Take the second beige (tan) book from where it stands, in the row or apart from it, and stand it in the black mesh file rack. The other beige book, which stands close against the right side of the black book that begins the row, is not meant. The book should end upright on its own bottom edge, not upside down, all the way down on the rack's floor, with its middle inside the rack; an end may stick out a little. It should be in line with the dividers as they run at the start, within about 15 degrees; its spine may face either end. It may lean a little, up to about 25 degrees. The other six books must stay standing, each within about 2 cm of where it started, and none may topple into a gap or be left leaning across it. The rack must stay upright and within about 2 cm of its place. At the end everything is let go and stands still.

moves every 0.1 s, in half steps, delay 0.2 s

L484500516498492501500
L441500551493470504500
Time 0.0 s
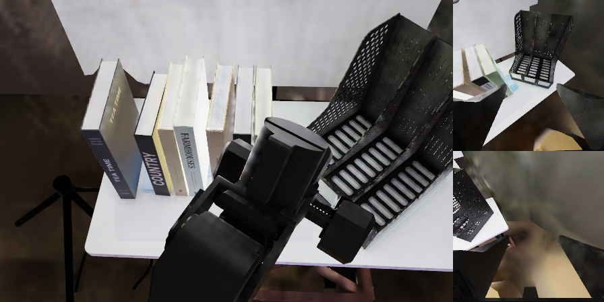C556 R626617244544564563581501442087 L523617314546564561580500441085

L388500586489444506500
L353502596485430507500
L352504579487436504500
L394502548491456503500
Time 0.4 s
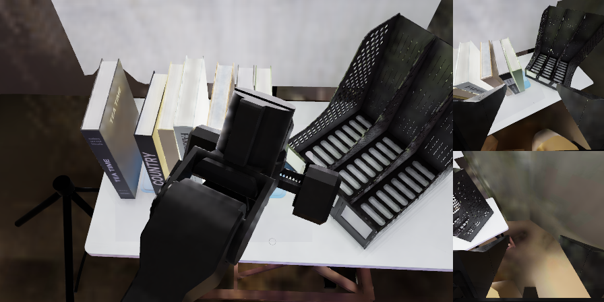C556 R625617244544564563581501442086 L508617326527569567593500463085

L456500519496482501500
L493500504
hold
hold
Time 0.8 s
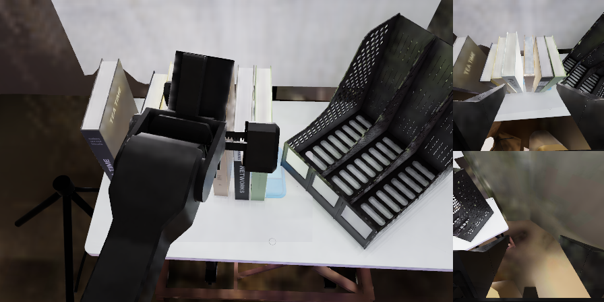C556 R625617244544564563581501442086 L491618334507573568599501488085

hold
L499506504500500500460
L501510510500500500460
L502510512500500500467
L500512513500500500488
